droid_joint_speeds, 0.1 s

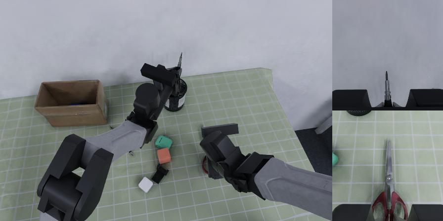R joints 33 85 37 -12 19 28, 265 -170 27, 57 -2 -82, -1 -100 1, 13. L joints -36 142 97 54 0 0, 559 -108 157, 80 -58 16, -59 -81 0, 14. Camera 66 12 716, 53 -9 -85, -16 -99 0

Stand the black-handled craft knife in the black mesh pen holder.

[0.00, 0.04, -0.03, 0.06, 0.00, 0.00, 1.00, 0.00, 0.06, -0.01, 0.07, 0.00, 0.01, 1.00]
